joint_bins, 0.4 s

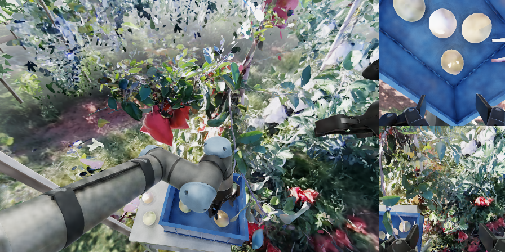R joints -72 -53 -111 -78 82 15, 369 -312 1438, 49 1 -87, 1 -100 0, 88. L joints -113 -93 -125 -63 77 -62, 277 -79 1087, -24 -14 -96, 63 -77 -5, 75. Camera 83 -10 1748, 68 12 -73, 11 -99 -6

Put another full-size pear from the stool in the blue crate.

done
